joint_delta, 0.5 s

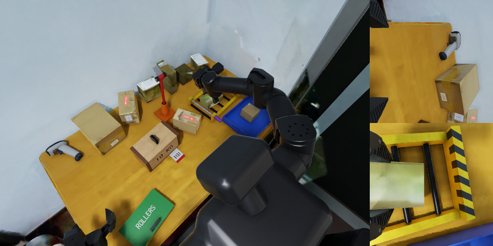R joints -71 -49 88 -65 -157 -30 -78, 521 -500 50, -4 -34 -94, -99 12 0, 72. L joints 29 17 38 -149 14 63 -37, 376 348 142, 79 -21 -58, -26 -97 -1, 108. Camera 21 188 1002, 41 -38 -83, -68 -73 0

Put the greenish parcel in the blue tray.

R465454499429514493446460
